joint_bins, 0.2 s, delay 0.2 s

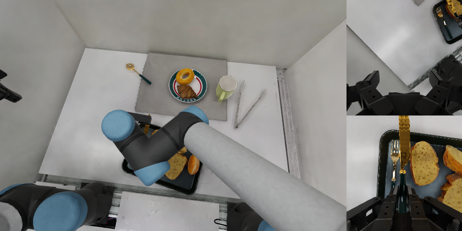R joints -133 -78 117 -129 -90 51, 244 144 112, 0 0 -100, -7 -100 0, 13. L joints -181 -114 103 -77 -90 40, 305 438 407, -1 -1 -100, -65 -76 1, 85. Camera 151 1 765, 34 4 -94, 12 -99 0

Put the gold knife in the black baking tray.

131 137 134 113 128 131 1 128 128 128 128 128 128 255
